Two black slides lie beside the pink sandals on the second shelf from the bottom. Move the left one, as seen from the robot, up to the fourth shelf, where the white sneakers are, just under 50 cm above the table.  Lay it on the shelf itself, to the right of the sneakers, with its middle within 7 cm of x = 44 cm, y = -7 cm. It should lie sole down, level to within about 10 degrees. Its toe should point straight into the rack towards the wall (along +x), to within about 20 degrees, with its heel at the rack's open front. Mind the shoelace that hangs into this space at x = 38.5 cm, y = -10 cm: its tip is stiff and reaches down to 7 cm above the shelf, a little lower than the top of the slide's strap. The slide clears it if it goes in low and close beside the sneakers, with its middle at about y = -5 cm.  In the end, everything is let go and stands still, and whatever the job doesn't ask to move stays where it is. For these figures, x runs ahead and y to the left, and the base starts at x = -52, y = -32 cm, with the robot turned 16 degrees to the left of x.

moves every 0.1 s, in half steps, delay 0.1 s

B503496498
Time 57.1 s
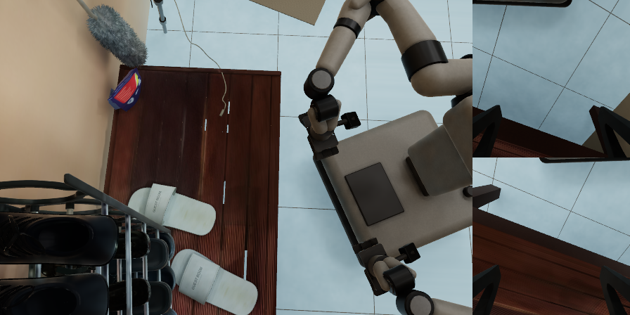C575 R552784339499600502532502405089e586721415 L587795251501600502538502407089e664737217

B506492492
B509489488
B511486487
B512485486
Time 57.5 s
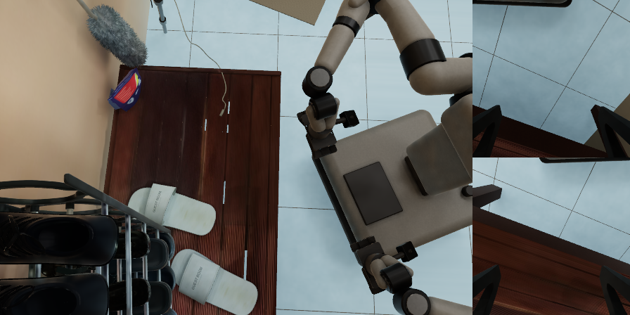C575 R550784341499600502532502405089e585721416 L584795253501600502537502407089e661737218

B512484486
B512484486
B512484486
B512484486
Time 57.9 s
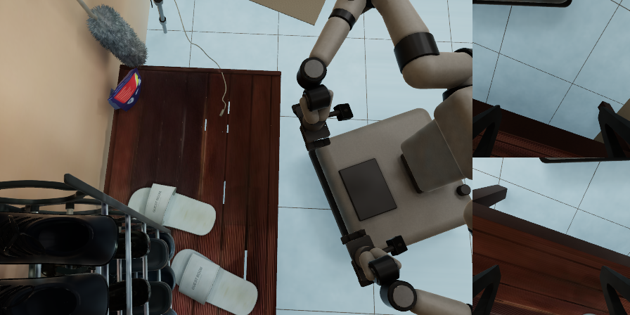C575 R547784345499600502529502404089e584721420 L579795257501600502534502406089e655737220

B512484486
B512484486
B512485486
B512485486
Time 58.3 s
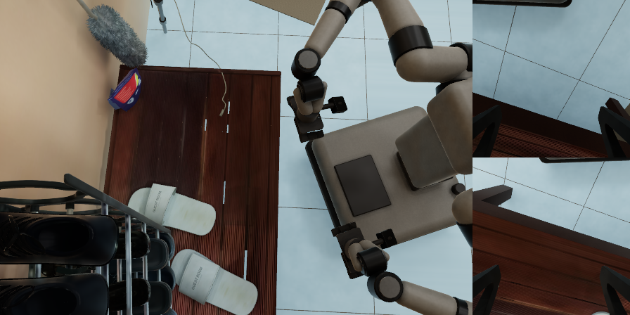C575 R543784352500600502526502403089e583721425 L572795262501600502531502405089e646737223

B512485485
B512484485
B512484486
B512484486
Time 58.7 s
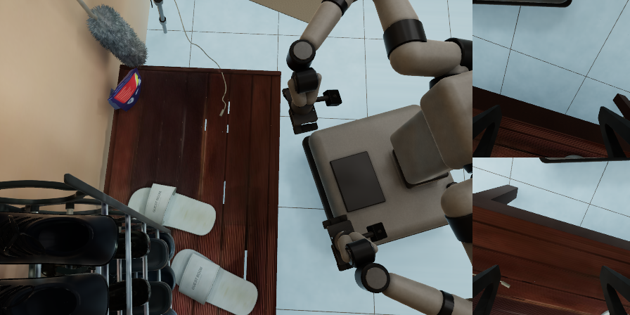C575 R540784358500600502523502403089e581721430 L566795267502600502528502404089e639737226

B512484486
B512485486
B512485486
B512485486
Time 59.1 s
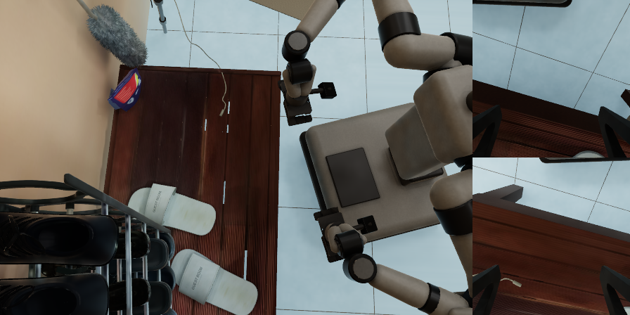C575 R536784364500600502520502402089e580721435 L560795272502600502525502403089e632737229

B511484486
B512484486
B512484486
B512484485
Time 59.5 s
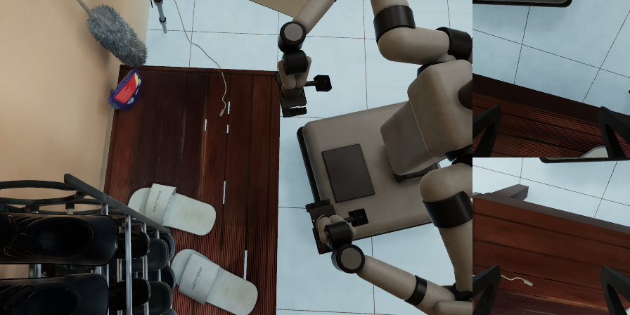C575 R533784370500600502517502402089e579721439 L554795278502600502523502403089e625737232

B512485486
B512485486
B512485486
B512485486
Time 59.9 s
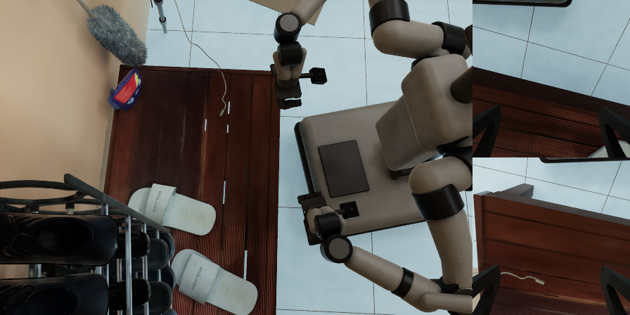C575 R531784375500600502515502401089e579721444 L549795283502600502520502402089e619737235

B512484486
B512484485
B512484486
B512484486
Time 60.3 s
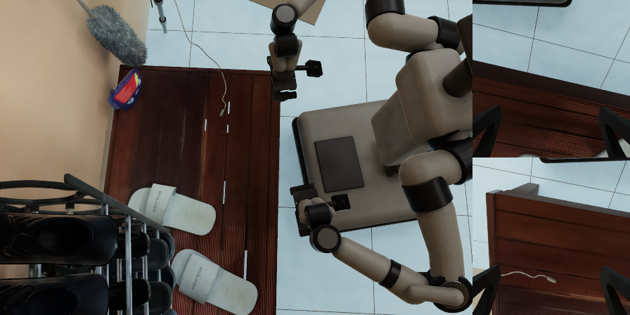C575 R528784382500600502511502401089e578721449 L543795289502600502517502401089e611737239

B512485486
B512485486
B512485485
B512485485
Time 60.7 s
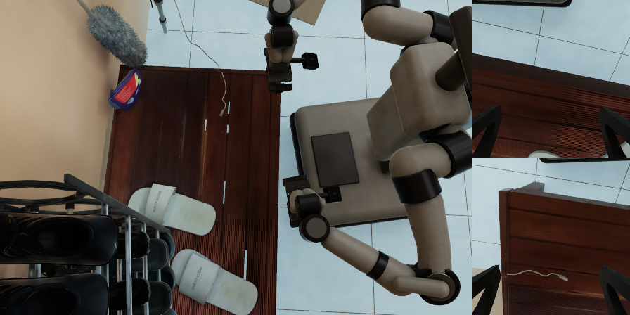C575 R525784388500600502508502400089e578721454 L538795295502600502514502401089e604737243

B512484485
B512484486
B512484486
B512485486
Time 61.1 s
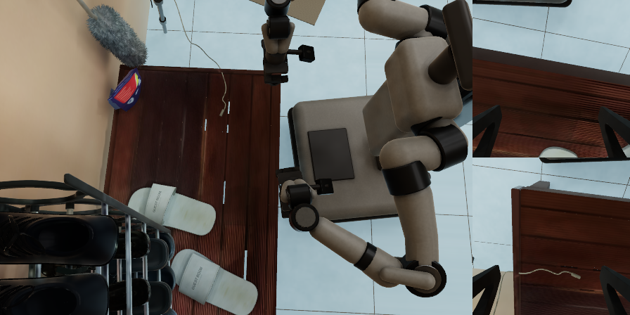C575 R524784394500600502506502400089e577721458 L533795300502600502511502401089e598737247

B509489490
B506493495
B504496498
hold
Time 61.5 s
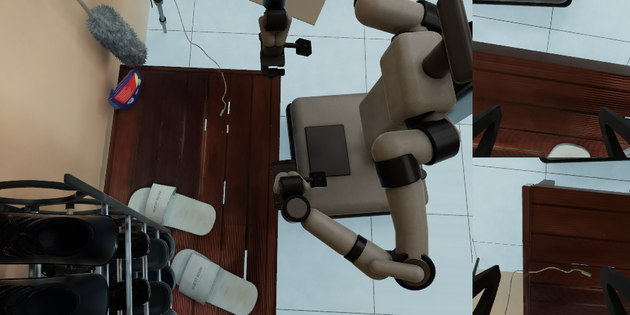C575 R522784400500600502503502400089e577721462 L529795306502600502509502400089e593737251

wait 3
L494500502502498502500e500502500
L478498507508494507500e500510502
L451494511517486513500e498522506
L425490513525478518500e497536510
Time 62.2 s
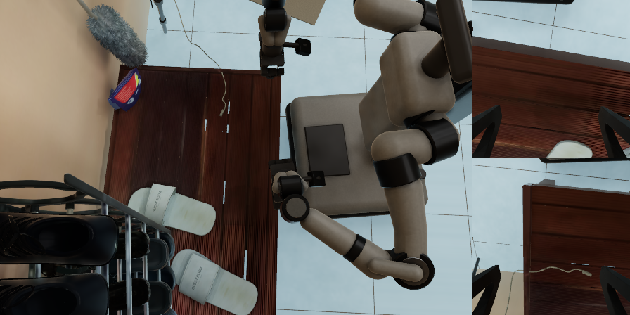C575 R521784400500600502503502400089e577721462 L528795307501600504509504400089e593737251

L405486512533470522500e497546516
L389474511540466529500e499556520
L376464498546462535500e500560524
L369456479550458539500e502566530
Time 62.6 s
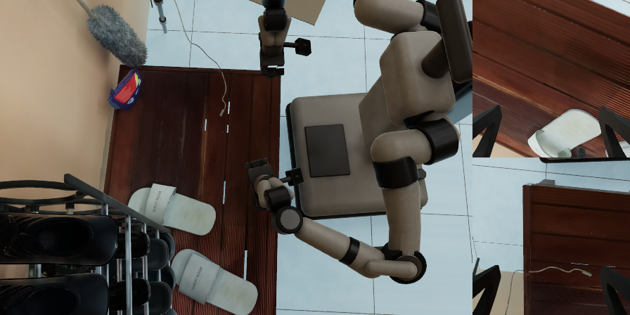C575 R521784400500600502503502400089e577721462 L506790309478594527527532409089e592747254

L367446455551454541500e502568534
L372440431553450546500e503568540
L388440404553448548500e505568544
L410448378549448547500e507566549
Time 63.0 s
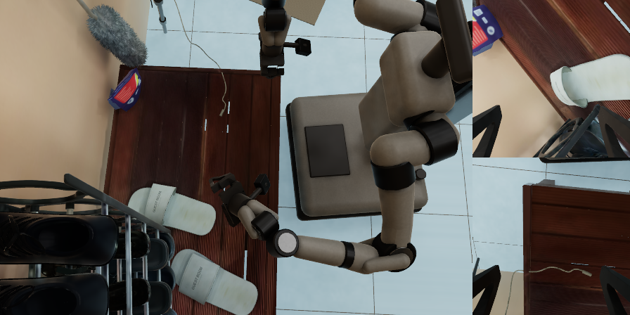C575 R521784400500600502503502400089e577721462 L479777298440567543535571439089e592759261

L433458357545446545500e507562551
L458470345541446545500e507558553
L484486341535448542500e507552553
L508506344530450536500e507546551
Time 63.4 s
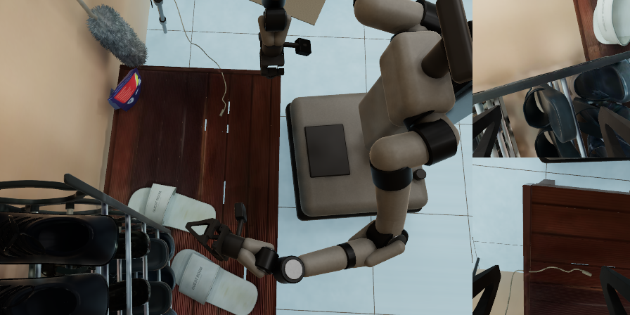C575 R521784400500600502503502400089e577721462 L467767269409529530522594475089e593771271

L525518359526454532500e507540549
L536524378520460527500e505532542
L540528402515468521500e506526534
L535524428509476515500e504518526
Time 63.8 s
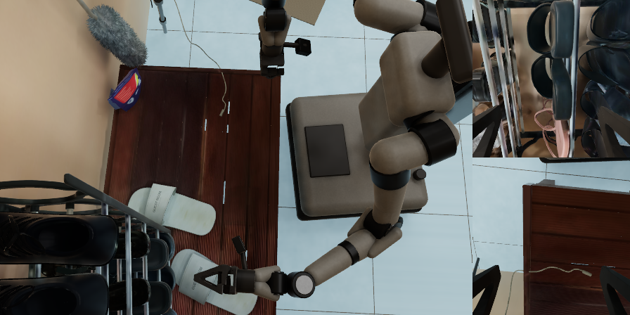C575 R521784400500600502503502400089e577721462 L471769242400505504505600496089e594778279

L523516457505484508500e503510516
L509508483502492502500e501506508
L505502492
L502500494
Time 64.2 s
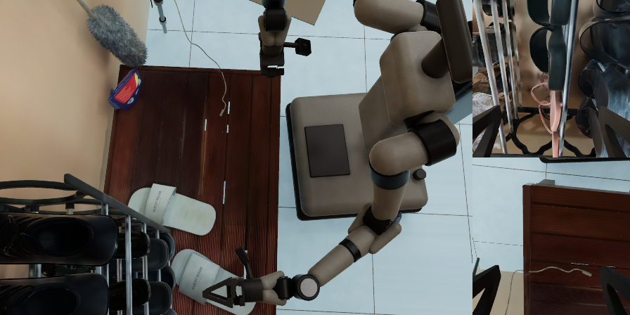C575 R521784400500600502503502400089e577721462 L475772235400500496500600499089e595780282

L502500494
L502502496
L502502496
L502502496
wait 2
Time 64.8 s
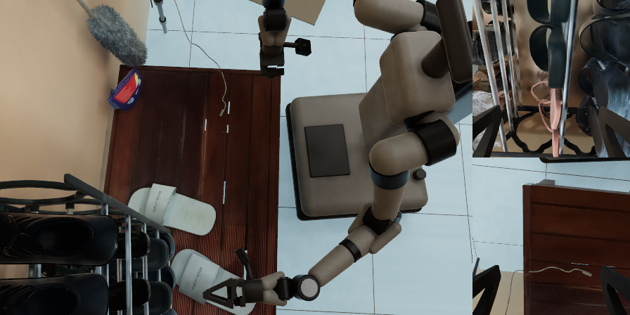C575 R521784400500600502503502400089e577721462 L475772234400500495500600499089e594780282

hold
L494500498e494498498
L478504497502500502500e480490493
L458508495506502504500e461480485
L438504502506506504500e443468480
L428496501502506504500e433458476
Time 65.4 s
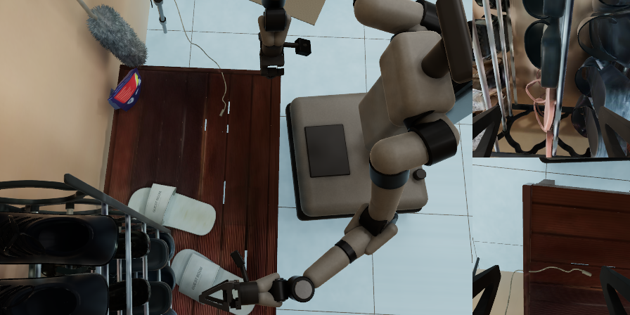C575 R521784400500600502503502400089e577721462 L471775232400500494499600503089e590778281

L424490501500506504500e428448473
L426490503e427442475
L434486502496504502500e433438478
L446482500494504500500e441438480
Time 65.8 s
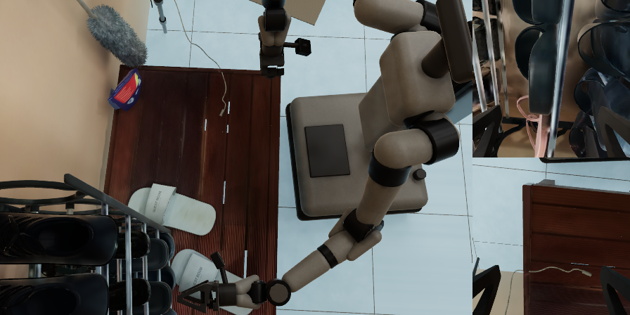C575 R521784400500600502503502400089e577721462 L458777232400499496499600504089e578770277

L458480495494502500500e451444485
L470480494e463452488
L482486497496502500500e476468492
L492490499e490486495
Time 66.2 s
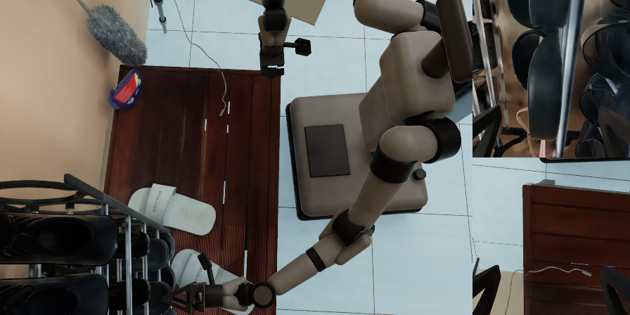C575 R521784400500600502503502400089e577721462 L450776232400500498500600501089e569759274

L498492500
L500494502
L500494502
L498496504
hold
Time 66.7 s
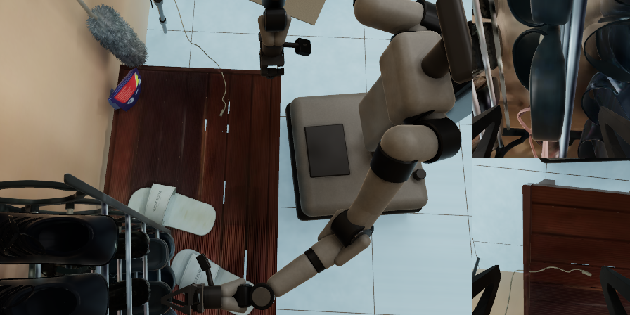C575 R521784400500600502503502400089e577721462 L449775231400500498500600500089e568758274

L498496504
hold
hold
hold
L500502502500500500460
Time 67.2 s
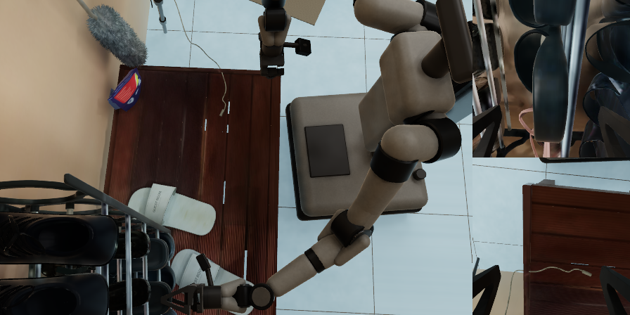C575 R521784400500600502503502400089e577721462 L449775232400500498500600500089e567758274

L500502500500500500460
L500500500500500500460
L500498500500500500460
L500500500500500500461
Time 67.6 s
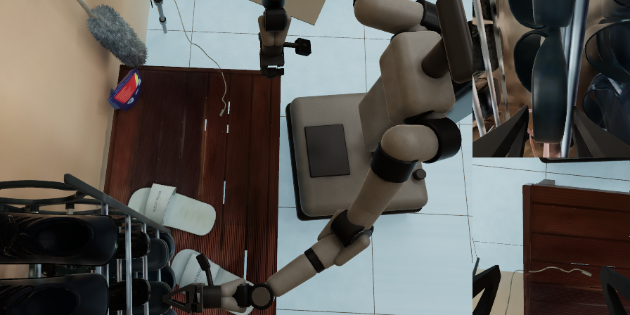C575 R521784400500600502503502400089e577721462 L449775232400500498500600500033e567758274

L500500498500500500474
L500500498500500500474
L500498500500500500474
L506488500
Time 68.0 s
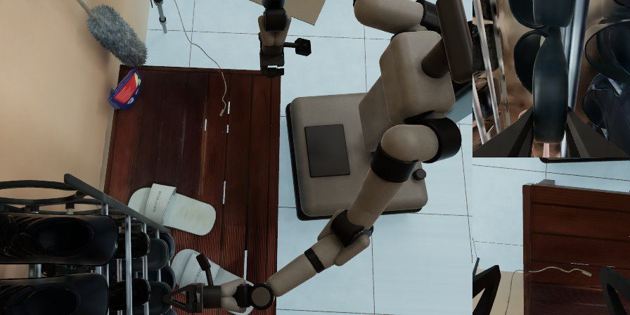C575 R521784400500600502503502400089e577721462 L449775232400500498500600500027e568758274

L514480499
L514476497
L522482493
L526484494
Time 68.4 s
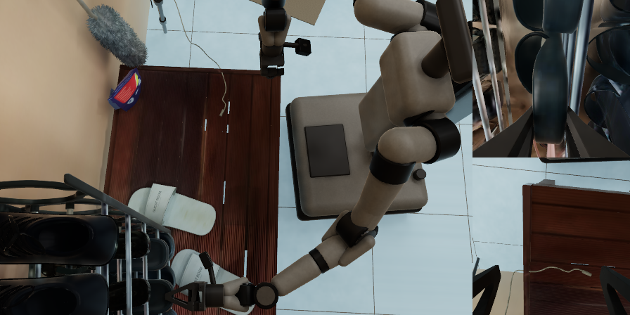C575 R521784400500600502503502400089e577721462 L451773233400501500501600499027e571761273

L530484494
L530490494
L532490494
L533490492e529526510
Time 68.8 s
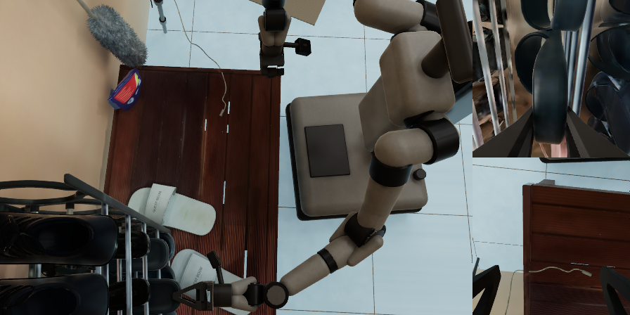C575 R521784400500600502503502400089e577721462 L456771234400501500501600499027e579767274

L532490494e527524512
L532490496
L530494504
L526492498
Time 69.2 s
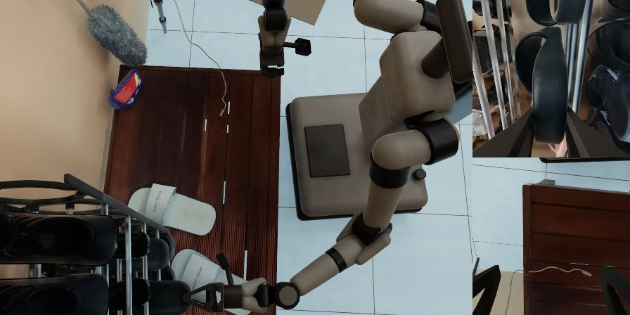C575 R521784400500600502503502400089e577721462 L463770233400501499501600499027e585771275

L526490498
L528490500
L532492498
L532494498
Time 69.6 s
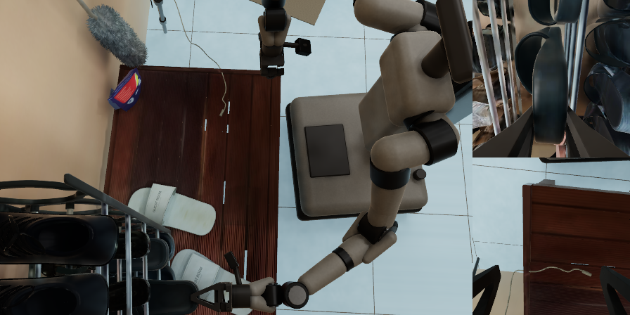C575 R521784400500600502503502400089e577721462 L468769233400501499501600499027e589774276

L532492498
L532492498
L526492498
L526492500
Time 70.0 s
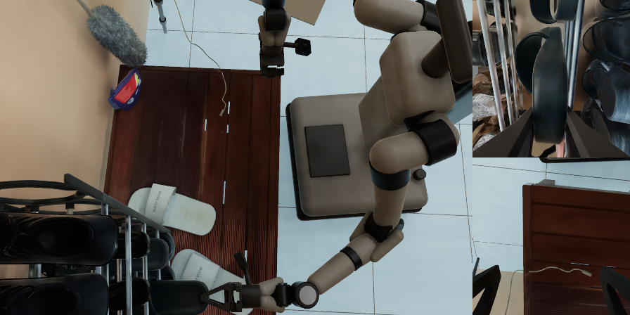C575 R521784400500600502503502400089e577721462 L474769233400501498501600499027e595776277

L530490500
L532490498
L532492500
L532492500
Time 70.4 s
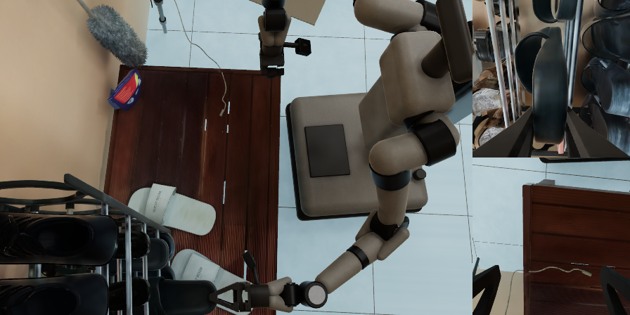C575 R521784400500600502503502400089e577721462 L478769233400501498501600499027e598778278

L532490498
L532492498
L524492500
L524490502
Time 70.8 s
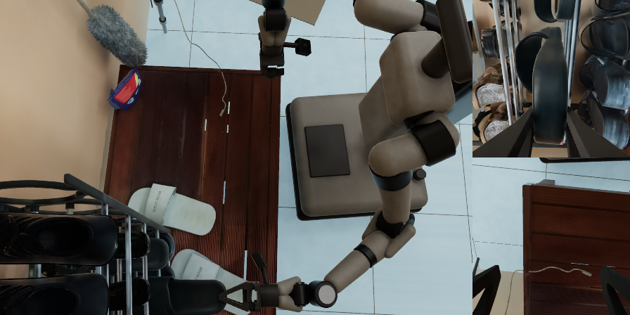C575 R521784400500600502503502400089e577721462 L485769233400501499501600499027e604780280

L528488500
L532484500
L532488500
L532488500
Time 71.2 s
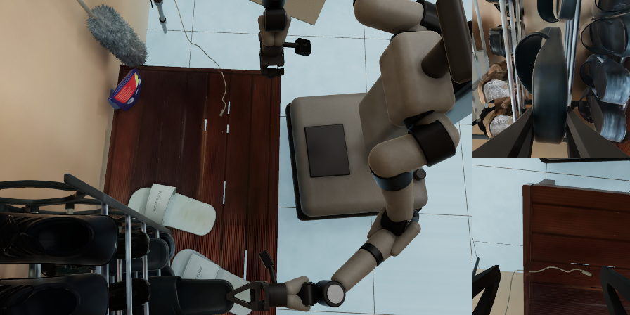C575 R521784400500600502503502400089e577721462 L489767233400501498501600499027e607781281

L532488500
L532488500
L526490502
L526488502
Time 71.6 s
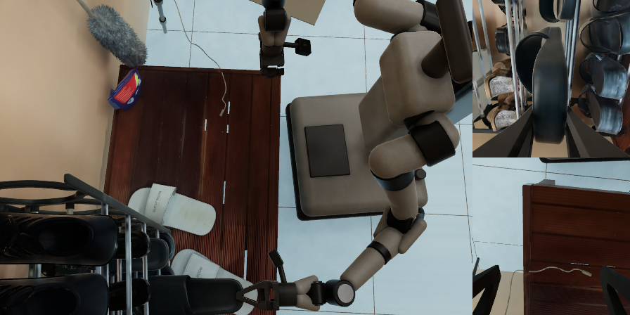C575 R521784400500600502503502400089e577721462 L495766234400501499501600499027e612782283

L528484502
L532480500
L532484502
L530484502
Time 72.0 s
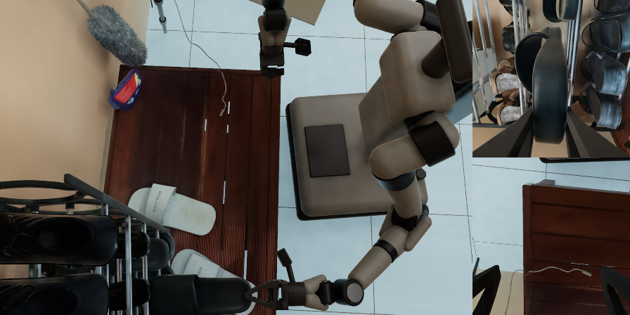C575 R521784400500600502503502400089e577721462 L501764234400501499501600499027e615782284

L530484502
L530482502
L526486502
L522484503
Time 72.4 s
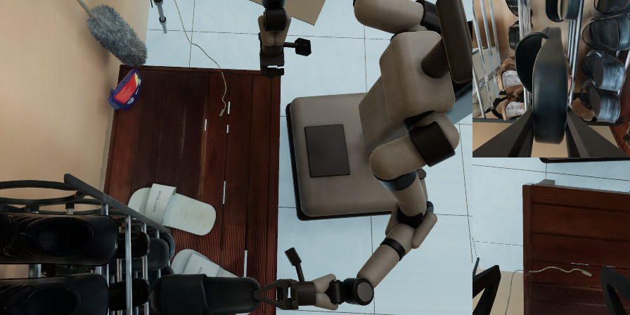C575 R521784400500600502503502400089e577721462 L505762235400501498501600499027e619783286

L524478502
L526472504
L524472504
L524474504500498502490
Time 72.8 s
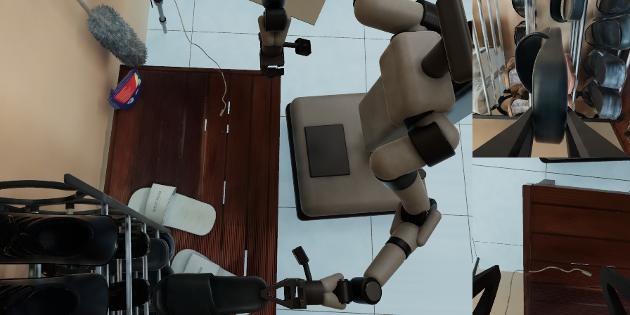C575 R521784400500600502503502400089e577721462 L510759235400501498501600499027e622783287

L524474504
L526474504
L522478499
L516476503
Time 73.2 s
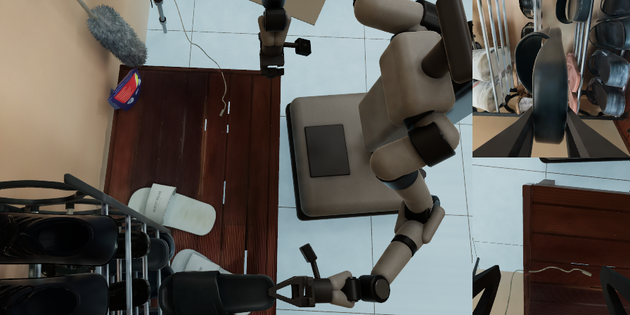C575 R521784400500600502503502400089e577721462 L514754236400501498501600499027e624783289

L510472505
L508464507500498502490
L508464505
L510464507
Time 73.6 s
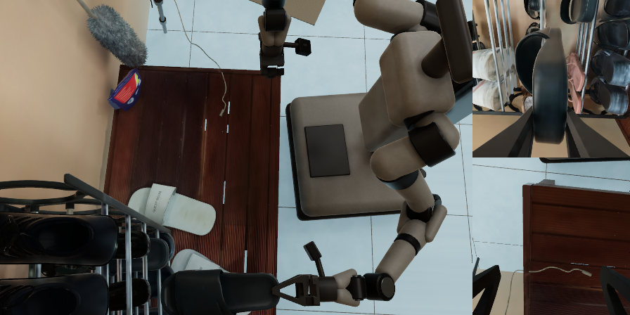C575 R521784400500600502503502400089e577721462 L516750238400501498501600499027e625782289

L510466505500496502490
L510466505
L508474505
L506472502
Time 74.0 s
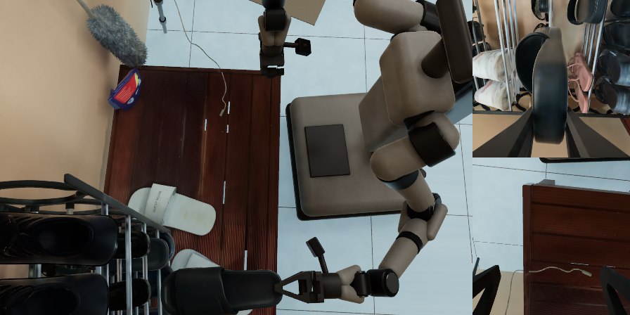C575 R521784400500600502503502400089e577721462 L517745239400501497501600499027e625782289

L504470502
L504464506
L504462506500498504490
L503460508
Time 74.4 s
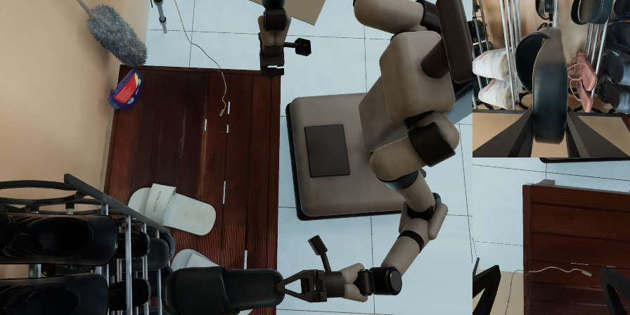C575 R521784400500600502503502400089e577721462 L518740240400501496501600499027e625782289

L503460508
L504460506500498502490
L502466504e484504503
L502464506e484504503
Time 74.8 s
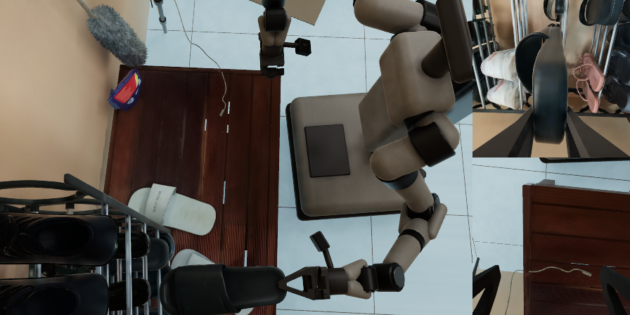C575 R521784400500600502503502400089e577721462 L518734242400501495501600499027e624782289

L502462506500498504490
L504460506
L501462508
L502460506
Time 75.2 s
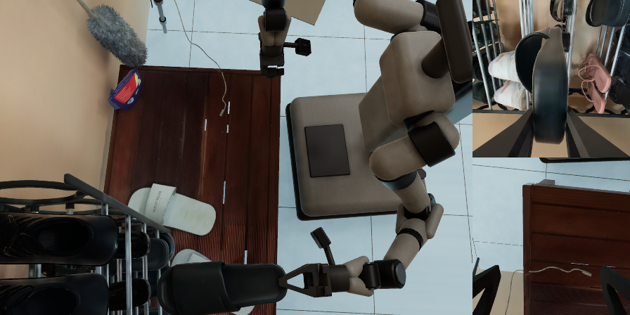C575 R521784400500600502503502400089e577721462 L518729243400500494500600499027e622782288

L502460506500498502490
L501460508
L501466510
L501466508
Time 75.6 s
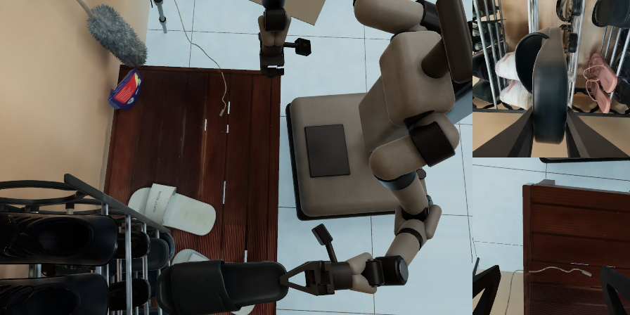C575 R521784400500600502503502400089e577721462 L518723244400500493500600500027e620782287

L502464506498498502490
L501460508
L501460510
L501462508
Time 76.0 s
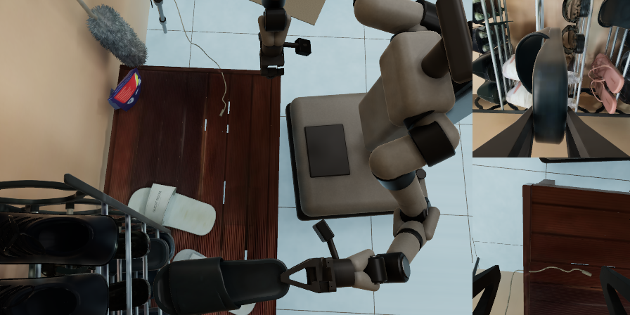C575 R521784400500600502503502400089e577721462 L517719246400500493500600499027e619781285

L501462508
L501462508
L501464508
L502464506
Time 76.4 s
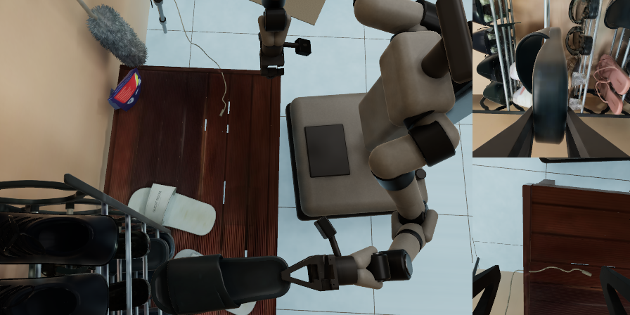C575 R521784400500600502503502400089e577721462 L517713247400500493500600499027e617780283

L502464502
L502460502
L502460502
L502460500e496482476
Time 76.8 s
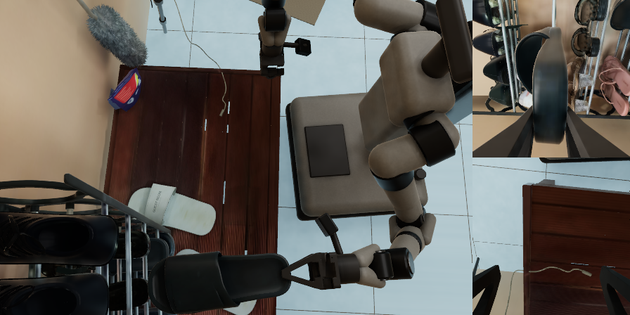C575 R521784400500600502503502400089e577721462 L517707248400500493500600499027e614778280

L502462500e498480476
L502462500
L502468496
L504478496
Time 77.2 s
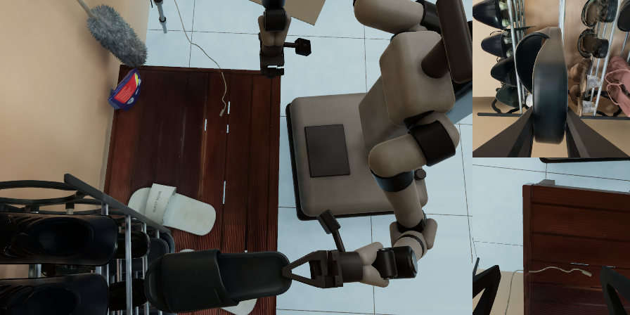C575 R521784400500600502503502400089e577721462 L516701249400500493500600498027e613775276

L504488496
L504492496
L504492496
L504492496
L504492496
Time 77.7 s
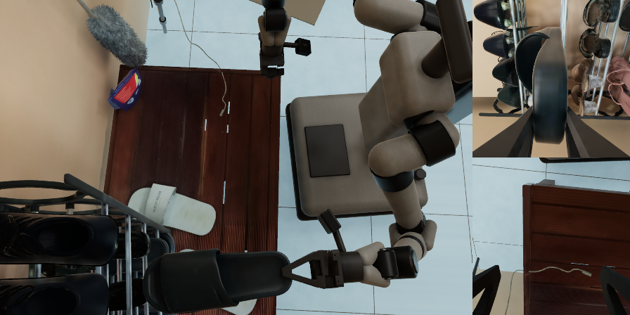C575 R521784400500600502503502400089e577721462 L516700249400500493500600498027e612774275

L504494496
L502498498
hold
hold
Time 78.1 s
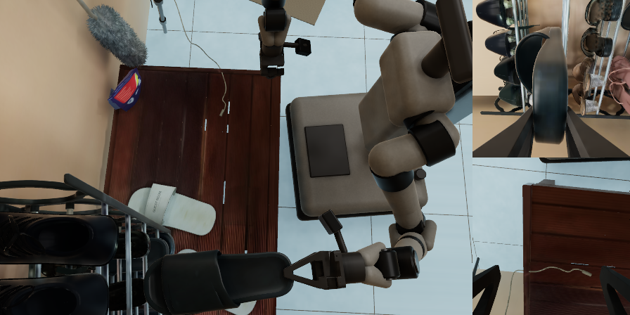C575 R521784400500600502503502400089e577721462 L517699248400500493500600498027e611774274

hold
L490498497502500502490e496498496
L464494492504502504490e485488483
L427490487506504506490e468474466
L399490485504504504490e457462453
L384492490e453452449
